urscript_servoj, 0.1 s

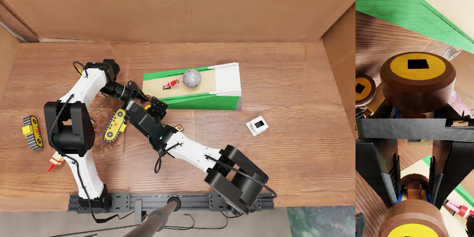R joints 53 104 61 0 28 -21, 353 80 116, 79 25 -56, 59 -56 58, 86. L joints -4 127 97 -72 54 -30, 376 92 101, -18 -80 -57, 59 -55 59, 31. Camera 53 -33 850, 33 0 -95, -1 -100 0
servoj([0.9240, 1.8177, 1.0641, -0.0003, 0.4974, -0.3613]) # right
rq_move(3) # right
servoj([-0.0735, 2.2216, 1.7001, -1.2614, 0.9345, -0.5173]) # left
rq_move(165) # left

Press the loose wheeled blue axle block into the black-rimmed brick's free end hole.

servoj([0.9270, 1.8141, 1.0555, -0.0011, 0.5002, -0.3606]) # right
rq_move(0) # right
rq_move(255) # left
